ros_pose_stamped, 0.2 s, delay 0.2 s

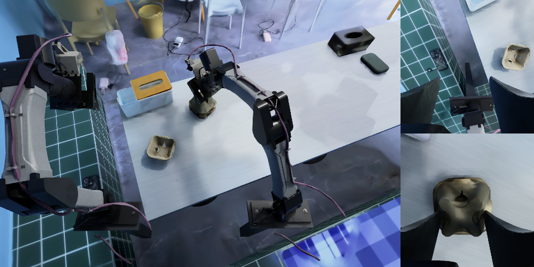R 473 -33 89, 39 39 -83, 68 -73 -2, 66. L 274 343 294, 51 -4 -86, -2 -100 3, 78. Camera -142 -7 858, 49 -2 -87, -1 -100 1
right_pose: {position: {x: 0.4730, y: -0.0334, z: 0.0894}, orientation: {x: -0.891, y: -0.347, z: -0.267, w: 0.118}}
right_gripper: {position: 0.0660}
left_pose: {position: {x: 0.2738, y: 0.3426, z: 0.2936}, orientation: {x: 0.965, y: -0.003, z: 0.262, w: 0.019}}
left_gripper: {position: 0.0778}

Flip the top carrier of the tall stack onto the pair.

right_pose: {position: {x: 0.4653, y: -0.0293, z: 0.1396}, orientation: {x: -0.896, y: -0.301, z: -0.273, w: 0.180}}
right_gripper: {position: 0.0504}
left_pose: {position: {x: 0.2635, y: 0.2772, z: 0.2784}, orientation: {x: 0.915, y: -0.102, z: 0.371, w: 0.123}}
left_gripper: {position: 0.0590}
